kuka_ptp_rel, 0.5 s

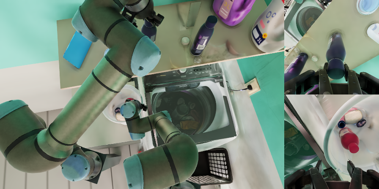R joints 125 -58 120 -170 -104 38, 436 111 -393, 38 -3 -93, 8 100 0, 61. L joints 60 -82 56 -88 -86 350, 603 102 207, 40 -14 -91, 32 95 -1, 38. Camera 154 -5 757, 29 9 -95, 28 -96 -1

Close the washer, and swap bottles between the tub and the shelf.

R: PTP_REL {A1 -18.14, A2 -14.96, A3 15.05, A4 -3.66, A5 11.90, A6 -30.98}
R: GRIP(61.4)
L: PTP_REL {A1 0.00, A2 0.89, A3 -2.57, A4 1.80, A5 -0.03, A6 0.02}
L: GRIP(0.2)
